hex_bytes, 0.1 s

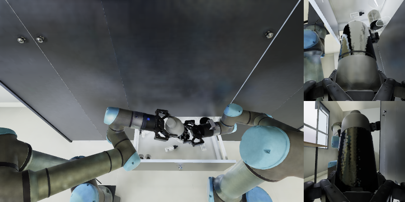R 139 721 337, -97 -11 -20, -20 -2 98, 83. L 97 609 324, 94 35 0, 5 -15 99, 82. Camera 977, -2 78 62, 100 3 0

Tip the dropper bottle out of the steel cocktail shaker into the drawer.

7FE80480080080080081280F80080E800800800838
